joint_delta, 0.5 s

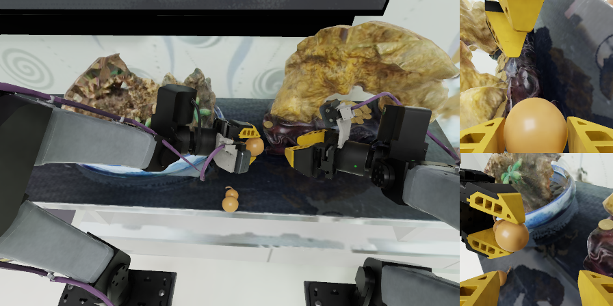R joints -5 65 22 6 -61 -15, 263 -107 136, 46 84 -29, 79 -53 -31, 55. L joints -22 85 32 21 50 82, 272 -17 119, 22 -91 -34, -61 15 -78, 39. Camera -84 -4 546, 62 6 -78, 7 -100 -3

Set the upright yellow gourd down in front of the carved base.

R547575508570404488501 L509551433753576545494
